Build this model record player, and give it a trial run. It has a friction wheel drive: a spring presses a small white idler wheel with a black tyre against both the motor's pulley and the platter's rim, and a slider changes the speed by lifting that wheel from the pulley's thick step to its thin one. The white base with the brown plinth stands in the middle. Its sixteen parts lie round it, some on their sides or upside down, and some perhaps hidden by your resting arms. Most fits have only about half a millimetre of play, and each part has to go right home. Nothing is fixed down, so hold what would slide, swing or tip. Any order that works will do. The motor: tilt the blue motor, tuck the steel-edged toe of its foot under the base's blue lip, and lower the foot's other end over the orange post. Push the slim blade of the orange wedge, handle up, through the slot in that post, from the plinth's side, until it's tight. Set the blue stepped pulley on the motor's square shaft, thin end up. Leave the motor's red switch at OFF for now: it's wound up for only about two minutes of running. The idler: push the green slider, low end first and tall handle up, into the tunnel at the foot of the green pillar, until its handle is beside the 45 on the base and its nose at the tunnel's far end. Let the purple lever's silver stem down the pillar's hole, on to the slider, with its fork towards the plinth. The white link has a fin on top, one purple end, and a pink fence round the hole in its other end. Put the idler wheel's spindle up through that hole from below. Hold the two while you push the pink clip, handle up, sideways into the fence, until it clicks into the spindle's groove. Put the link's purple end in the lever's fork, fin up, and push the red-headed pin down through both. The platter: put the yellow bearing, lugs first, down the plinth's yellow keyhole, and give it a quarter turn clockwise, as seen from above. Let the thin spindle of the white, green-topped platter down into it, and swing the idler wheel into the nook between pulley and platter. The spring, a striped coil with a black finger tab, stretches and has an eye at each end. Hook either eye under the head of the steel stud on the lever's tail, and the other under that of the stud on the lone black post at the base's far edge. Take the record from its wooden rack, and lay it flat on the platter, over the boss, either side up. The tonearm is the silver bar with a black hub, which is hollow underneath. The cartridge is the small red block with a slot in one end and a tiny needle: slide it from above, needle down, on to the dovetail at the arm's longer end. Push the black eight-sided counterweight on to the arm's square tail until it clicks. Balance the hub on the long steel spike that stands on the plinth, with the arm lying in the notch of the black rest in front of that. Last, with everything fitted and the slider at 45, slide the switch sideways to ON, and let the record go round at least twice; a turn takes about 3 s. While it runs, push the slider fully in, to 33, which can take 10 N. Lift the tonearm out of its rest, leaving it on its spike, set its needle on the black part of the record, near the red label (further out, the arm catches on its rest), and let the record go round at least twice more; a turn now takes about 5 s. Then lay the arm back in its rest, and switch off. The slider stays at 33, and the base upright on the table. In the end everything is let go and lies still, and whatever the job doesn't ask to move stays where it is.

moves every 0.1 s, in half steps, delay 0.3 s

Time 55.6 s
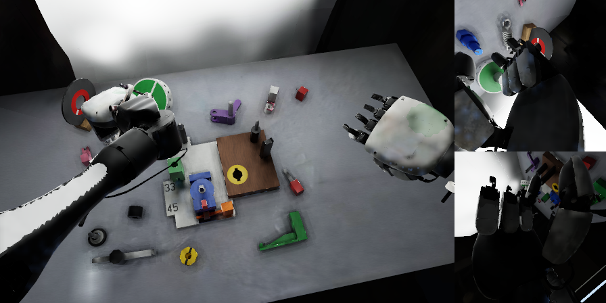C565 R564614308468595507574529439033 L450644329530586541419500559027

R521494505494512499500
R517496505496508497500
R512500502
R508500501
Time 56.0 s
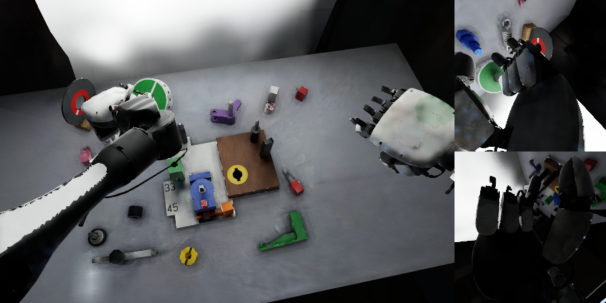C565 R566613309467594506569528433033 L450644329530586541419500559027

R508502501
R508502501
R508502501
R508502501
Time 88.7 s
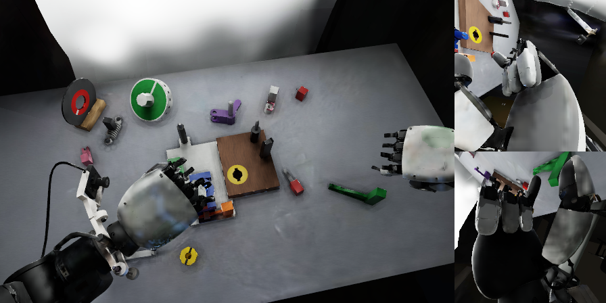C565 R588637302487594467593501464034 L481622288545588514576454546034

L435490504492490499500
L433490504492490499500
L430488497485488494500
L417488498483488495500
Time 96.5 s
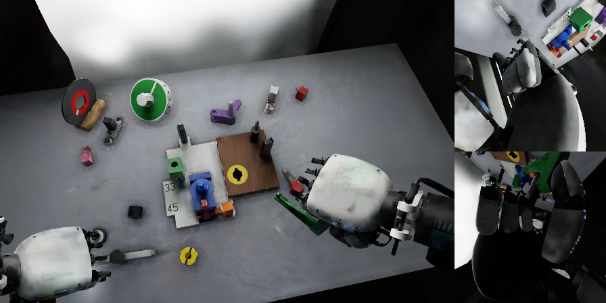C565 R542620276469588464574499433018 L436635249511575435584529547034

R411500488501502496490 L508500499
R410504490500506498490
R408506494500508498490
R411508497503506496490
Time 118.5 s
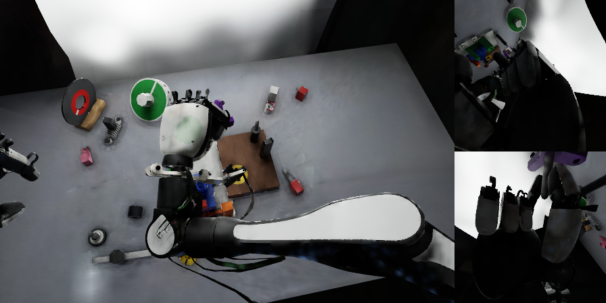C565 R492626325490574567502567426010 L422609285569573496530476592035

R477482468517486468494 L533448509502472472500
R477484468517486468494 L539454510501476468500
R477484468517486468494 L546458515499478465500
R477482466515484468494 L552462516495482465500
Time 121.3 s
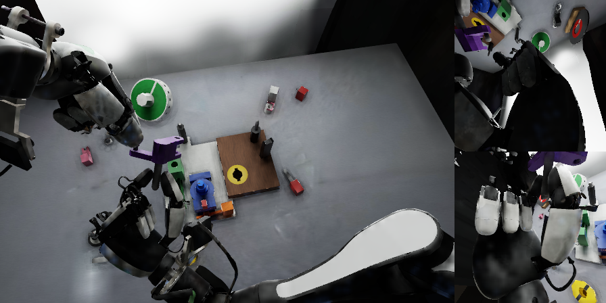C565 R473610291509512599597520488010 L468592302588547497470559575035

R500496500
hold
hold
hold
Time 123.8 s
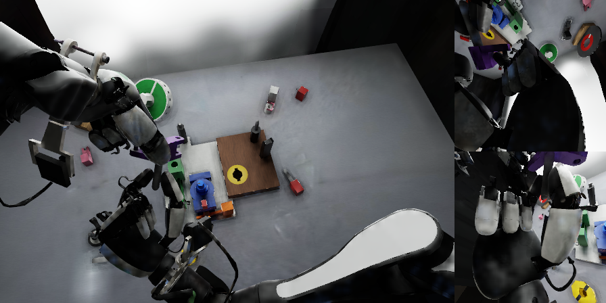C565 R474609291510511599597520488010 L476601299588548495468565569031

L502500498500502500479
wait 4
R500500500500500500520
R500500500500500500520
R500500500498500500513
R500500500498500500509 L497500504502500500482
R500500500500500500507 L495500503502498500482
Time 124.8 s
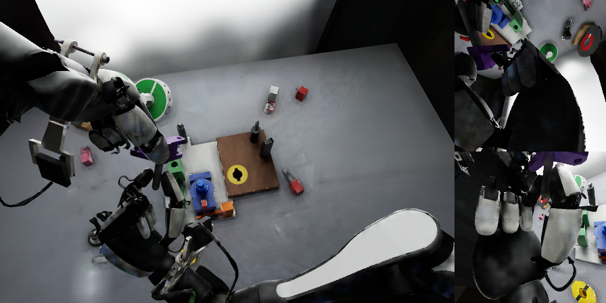C565 R474609291510511599597520488012 L477601299588547495469565569024

R500500500500500500505 L496500501502498500482
R500502500500500500505
R500502500500500500505
hold
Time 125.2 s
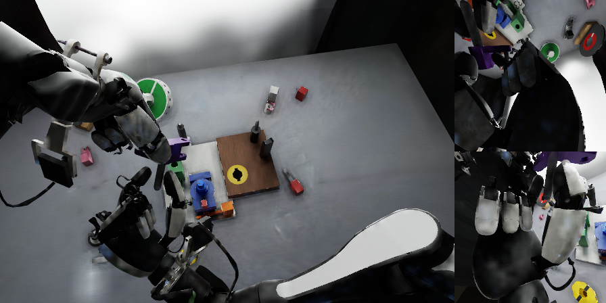C565 R474609291510511599597521488018 L477601299588547494470565570023

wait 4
R496504483
R493506467
R490510448498498500500
R488514431496496501500
R509488455486490500506
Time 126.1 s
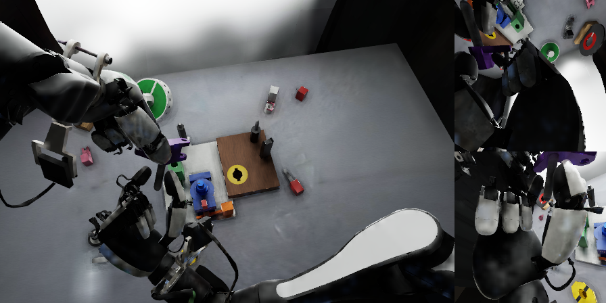C565 R474608291511510599597520488019 L477601299588547495470565570023

R533460485476484496506
R537456508482488497505
R557458525485494492506 L500500502
R569470527478492483506 L498500502
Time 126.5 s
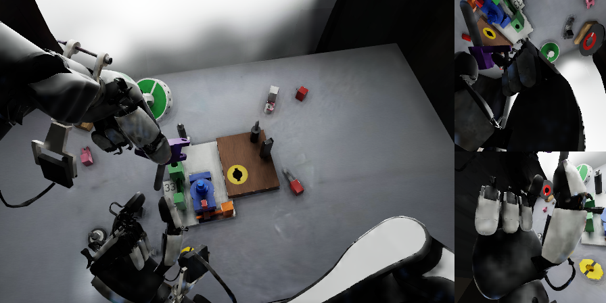C565 R473609280505517598598518492020 L477601299588547495470565570023

R556474519482492485506
R563474524482496483506 L499506504507504495490
R571478525477496480506 L497514506514506490490
R556482519484496485505 L495512503509504491490
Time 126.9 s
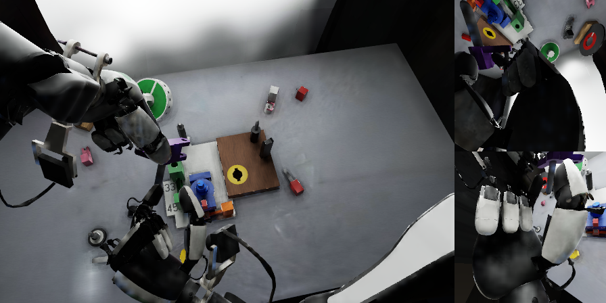C565 R482603283500530595599511496022 L477601299588547495470565570023

R563480524484502487507 L493518503514506488490
R571486525474502486506 L495522509521510483490
R556484517479500489506 L493518507518508487490
R565478526481506493506 L487524508518504489490
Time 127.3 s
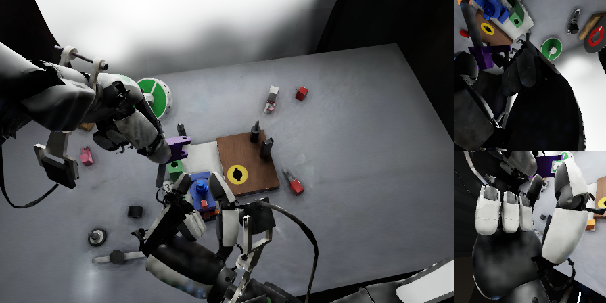C565 R492601286501542591600499499024 L477603300590543495476561575023

R573486527470508495506 L492528511524508486490
R556486519478506499506 L495520507518506489490
R559484523481510505506 L491526507520504491490
R563490522472512508506 L492532511528506486490
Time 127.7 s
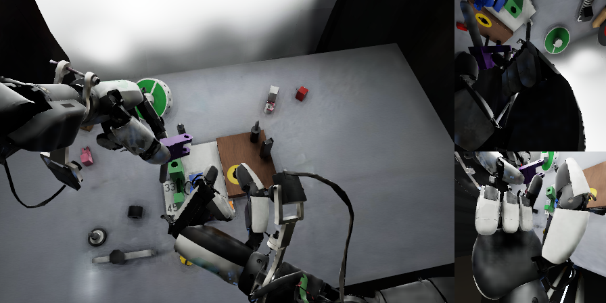C565 R502600289505558581600492499026 L477607302594534494486551585023

R567492522466514513507 L492536515535508485490
R572488529467518517506 L485542516532506489490
R569488527470518522506 L487542516534504489490
R565490524472518524506 L493542517536502489490
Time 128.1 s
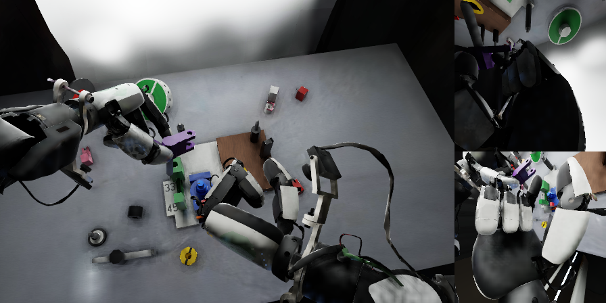C565 R511600291507571570600493497027 L477610305596527495494539592023

R563492524474518524506 L492544515536502491490
R561496523474518526506 L491544519537496494490
R561498523476518525506 L497530508521498497490
R561500522476518525506 L500516500506500499490
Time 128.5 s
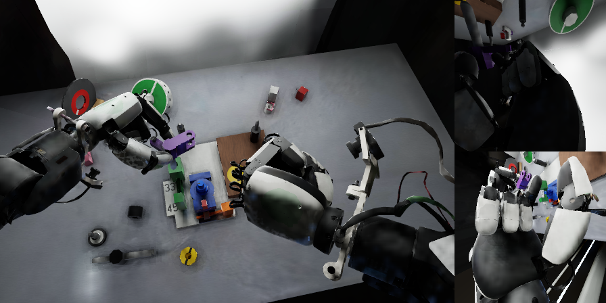C565 R523599295502587550599506486030 L475618308598519496501513599022

R561500522476520527506
R561500522477520529506 L499498504
R565504522477522529505 L499498504
R570508519475524529505
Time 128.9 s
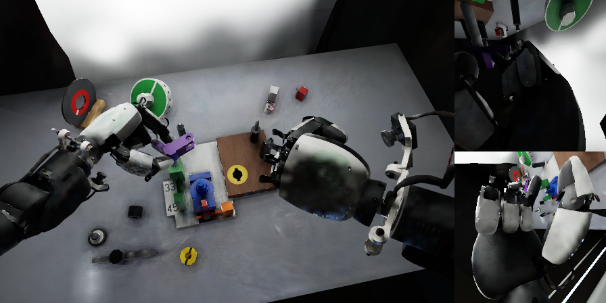C565 R533599298491594533595519473032 L475623309598518499501501600022

R578512522476524525500
R581512525479524521500
R558510517486518510500
R556514517489516504500
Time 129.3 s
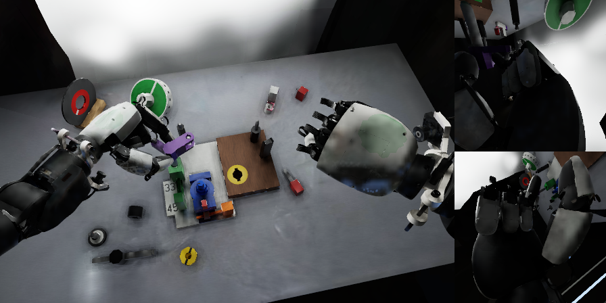C565 R544599302475595520585532457033 L475623309598518499501501600022

R558518517489518506500
R564522518487518506500
R547518511490512502500
R533520507492508499500
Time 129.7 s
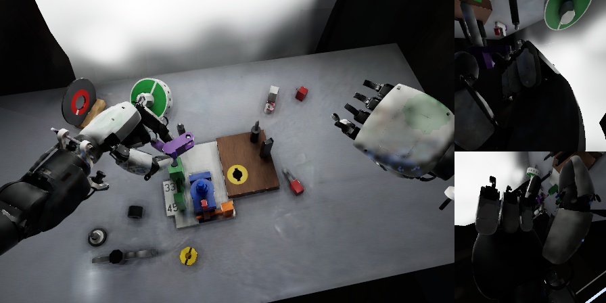C565 R555601305468594514575534444033 L475623309598518499500501600022

R525524506492506499500
R521528505492504497500
R517526505494504497500
R512522502494502499500
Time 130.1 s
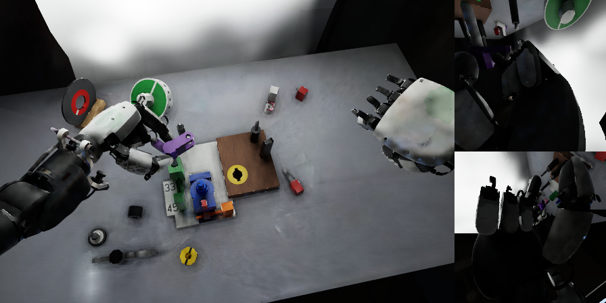C565 R564605308467594511569532435033 L475623309598518499500501600022

R510518502
R510516503496502497500
R510514502
R508514501496502499500
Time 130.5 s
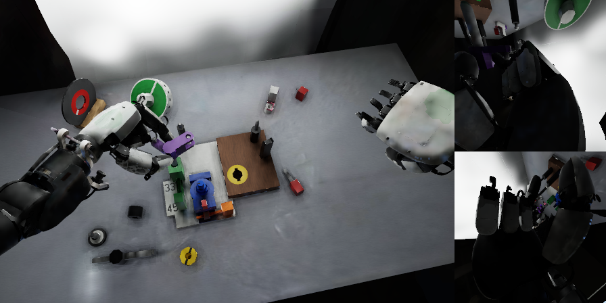C565 R567609308468594508568529433033 L475623309598518499500501600022

R508514501
R504508501
R500504500
hold
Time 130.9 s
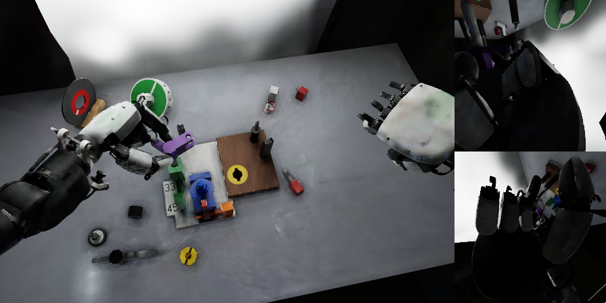C565 R569611309469595507568527431033 L475623309598518499500501600022

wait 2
L498506502498492498490
L495512503499484496490
L500512498498490498490
L503514492496492497490
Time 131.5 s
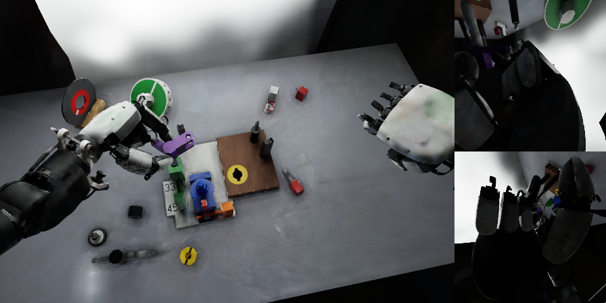C565 R569612309469595506568526431034 L475623309598518499500501600022

L498514498497488495490
L498512498499490496490
L503508496
L505506495
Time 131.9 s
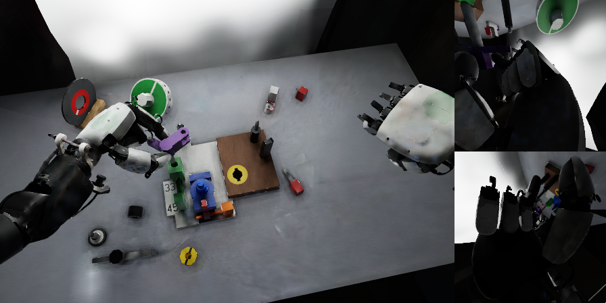C565 R569612309469595506568526431034 L473624311598516509490501600022

L505504495
L503504496
L503504496
L501502496
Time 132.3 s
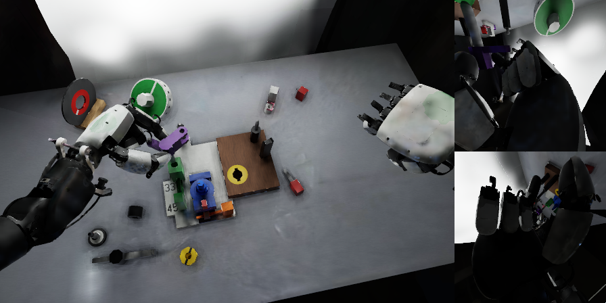C565 R569612309469595506568526431034 L472625312598514514486502599022

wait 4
L501502496
L499502494
L499502494
hold
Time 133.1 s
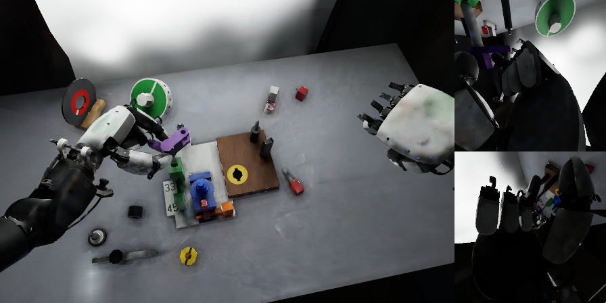C565 R569612309469595506568526431034 L473625311598513514486502599022

hold
hold
hold
L496500501
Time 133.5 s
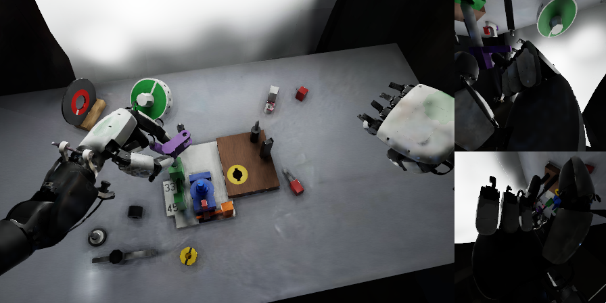C565 R569612309469595506568526431034 L474626310598513513486502599022

L493502503
L493504503
L498506502
L500508502
L500508502
L500510502
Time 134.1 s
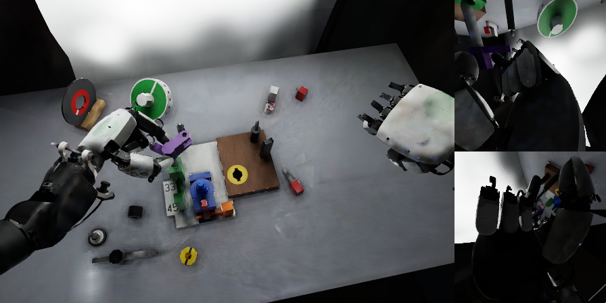C565 R569612309469595506568526431034 L473626310598513513487502599022

L502514500
L502516500
L500518500
L500514500
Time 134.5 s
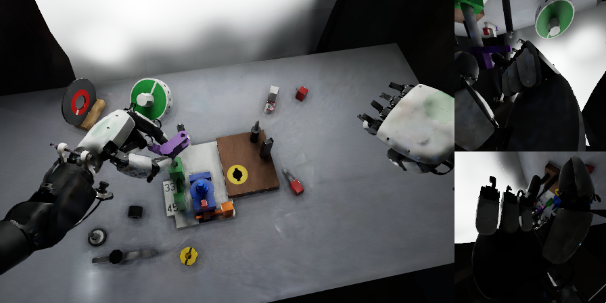C565 R569612309469595506568526431034 L473627310598513514486502599022

L500516500
L500518500
L500516500
L500516500
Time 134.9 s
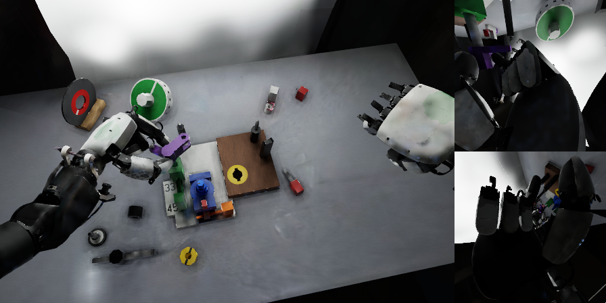C565 R569612309469595506568526431034 L473629310598513514486502599022

L500516500
L500514500
L500516500
L498518500
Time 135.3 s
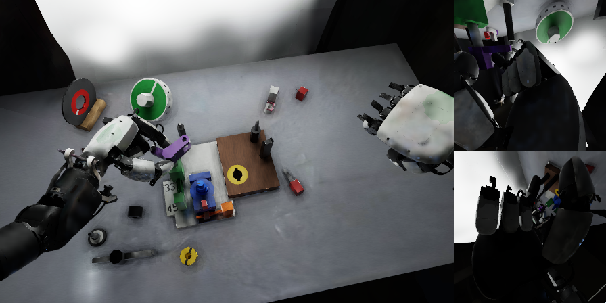C565 R569612309469595506568526431034 L473632310598513514486502599022

L500516500
L500516500
L498516500
L500514500
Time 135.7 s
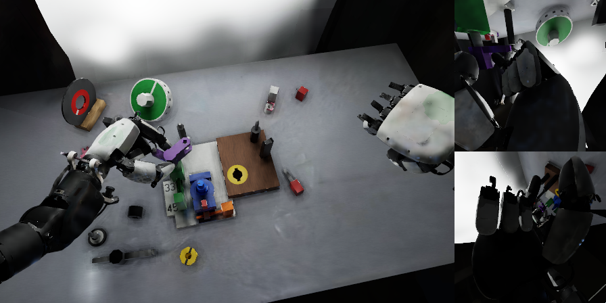C565 R569612309469595506568526431034 L473634310598513514486502599022

L498514500
L500516500
L500514500
L500510500
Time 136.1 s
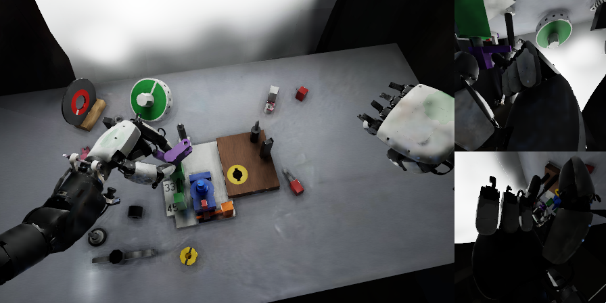C565 R569612309469595506568526431034 L473636310598512514486502599022

L498510500
L498510500
L498508500
L500508500
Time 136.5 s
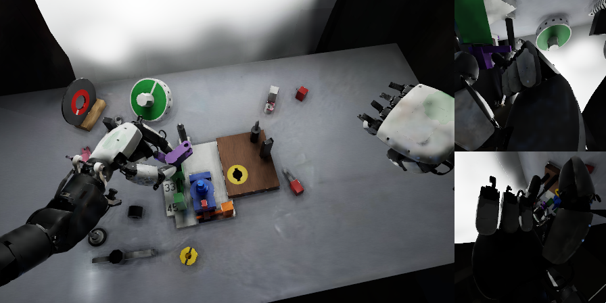C565 R569612309469595506568526431034 L473638310598513514486502599022

L500500500
hold
hold
hold
